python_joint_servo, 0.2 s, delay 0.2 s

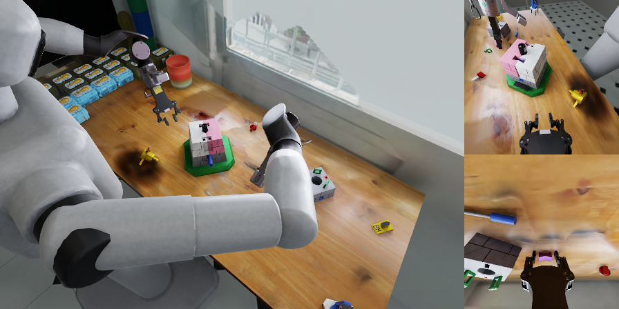R joints 75 36 -94 -67 -51 -46 45, 552 -223 15, 26 1 -96, -4 100 0, 50. L joints -88 60 111 -88 -38 1 -61, 391 203 76, -10 -56 -82, -98 18 0, 29. Camera 49 -447 735, 45 43 -78, 69 -73 0
right.servo_j([1.311, 0.623, -1.646, -1.178, -0.883, -0.800, 0.783])
right.gripper.move(0.050)
left.servo_j([-1.534, 1.054, 1.934, -1.530, -0.666, 0.011, -1.071])
left.gripper.move(0.029)

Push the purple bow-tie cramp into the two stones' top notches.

right.servo_j([1.313, 0.619, -1.649, -1.172, -0.881, -0.804, 0.783])
right.gripper.move(0.047)
